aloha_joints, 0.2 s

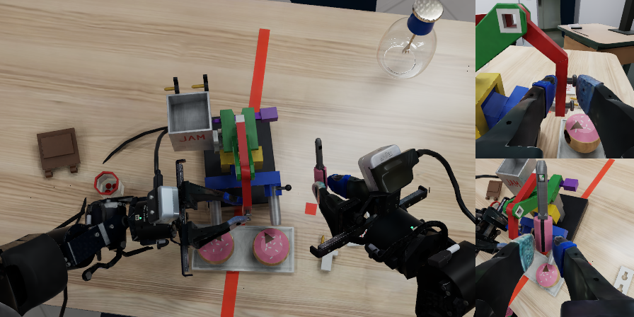R joints -14 23 15 124 57 26 -67, 261 -108 240, 57 62 -53, 58 -77 -28, 15. L joints -24 -28 70 50 -8 -30 -66, 239 -8 143, 20 -97 12, -98 -21 0, 19. Camera 60 -25 895, 32 4 -95, 12 -99 0
[-0.427, -0.481, 1.224, 0.867, -0.147, -0.528, -1.149, 0.21, -0.252, 0.393, 0.264, 2.165, 1.000, 0.449, -1.162, 0.16]

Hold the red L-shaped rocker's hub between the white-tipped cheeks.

[-0.427, -0.481, 1.224, 0.867, -0.146, -0.528, -1.149, 0.03, -0.177, 0.455, 0.164, 2.162, 0.900, 0.476, -1.162, 0.00]
